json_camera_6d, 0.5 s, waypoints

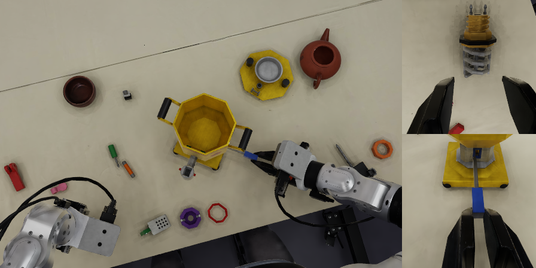R 107 47 796, -80 -22 55, 38 -90 19, 9. L -218 163 749, -1 22 97, -31 93 -21, 45. Camera 833, 0 -21 -98
{"right": {"position": [0.107, 0.047, 0.796], "rotation": [-0.456, -0.366, -0.811, 0.381, -0.904, 0.194], "gripper": 0.009}, "left": {"position": [-0.218, 0.163, 0.749], "rotation": [0.951, 0.303, -0.061, -0.309, 0.927, -0.215], "gripper": 0.045}}

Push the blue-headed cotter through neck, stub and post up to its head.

{"right": {"position": [0.101, 0.042, 0.800], "rotation": [-0.457, -0.375, -0.807, 0.386, -0.901, 0.200], "gripper": 0.000}, "left": {"position": [-0.217, 0.162, 0.749], "rotation": [0.951, 0.304, -0.058, -0.309, 0.927, -0.214], "gripper": 0.045}}
